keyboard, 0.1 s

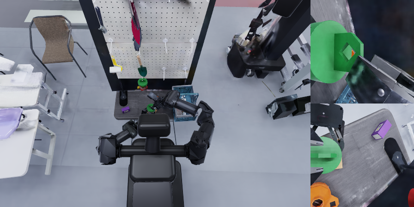R -24 1311 655, -43 86 27, 50 -2 87, 35. L -44 1411 663, 46 35 82, 87 0 -49, 62. Camera 1480, 0 89 46, 100 0 0

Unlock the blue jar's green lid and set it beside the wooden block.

R> a2 f4 w1 x1 L> x41
